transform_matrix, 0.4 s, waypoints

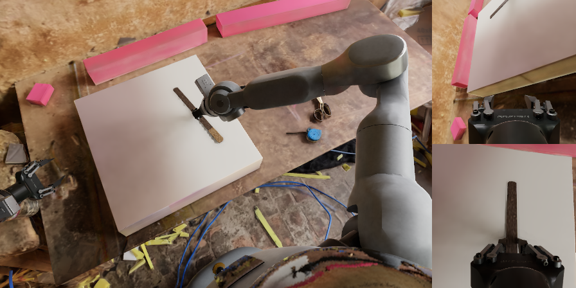R 605 -200 102, 52 5 -85, 10 -100 0, 22. L 613 285 173, 52 -58 -63, -75 6 -66, 61. Camera 96 33 946, 38 -24 -89, -53 -85 0
right matrix: 0.846 0.096 0.525 0.605 0.079 -0.995 0.054 -0.200 0.527 -0.004 -0.850 0.102; gripper: 0.022
left matrix: -0.422 -0.746 0.515 0.613 -0.813 0.061 -0.579 0.285 0.400 -0.663 -0.632 0.173; gripper: 0.061

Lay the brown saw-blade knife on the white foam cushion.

right matrix: 0.846 0.096 0.524 0.606 0.080 -0.995 0.054 -0.199 0.527 -0.004 -0.850 0.102; gripper: 0.043
left matrix: -0.422 -0.746 0.515 0.614 -0.813 0.061 -0.579 0.285 0.401 -0.663 -0.632 0.173; gripper: 0.062
